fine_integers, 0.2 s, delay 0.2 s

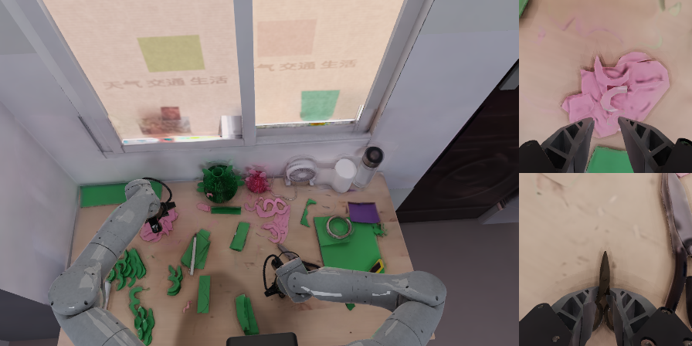R 286 -85 13, 19 9 -98, 43 -90 0, 15. L 541 334 60, 20 6 -98, -29 96 0, 25. Camera 20 5 1246, 50 -3 -87, -6 -100 0
28647,-8496,1306,-30054,-6712,-3175,1475,54112,33364,6026,-4365,29006,487,2471

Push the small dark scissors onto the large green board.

28589,-8471,4772,-30042,-6759,-3198,0,54141,33375,6041,-4362,28993,471,2531
